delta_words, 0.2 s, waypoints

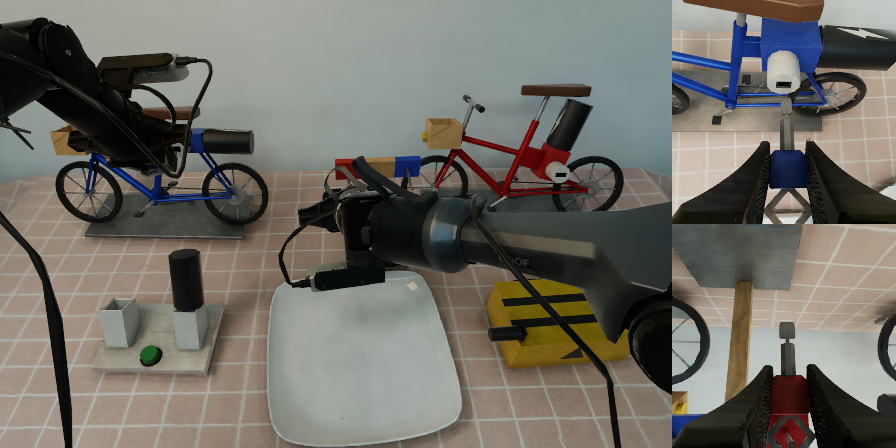R 11 423 447, -9 61 79, -99 2 -13, 24. L -246 355 468, 7 88 47, 100 -6 -4, 24. Camera 541, -2 72 70, 100 2 0

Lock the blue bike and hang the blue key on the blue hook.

R left 1 down 2 away 2 tipaway 1 close 24 L right 0 tipaway 0 close 24
